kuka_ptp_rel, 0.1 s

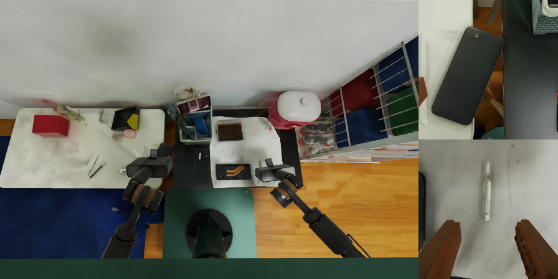R joints 113 -92 53 82 -15 -66 -148, 338 -278 72, 19 2 -98, 14 -99 1, 30. L joints -80 -115 129 -113 53 63 -23, 383 218 181, 42 0 -91, -1 -100 0, 72. Base. Head 0 78. Camera 305 -1 920, 21 0 -98, 0 -100 0

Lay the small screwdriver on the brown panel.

R: PTP_REL {A1 3.71, A2 -0.93, A3 0.51, A4 -3.91, A5 3.38, A6 -2.43, A7 -1.23}
R: GRIP(29.4)
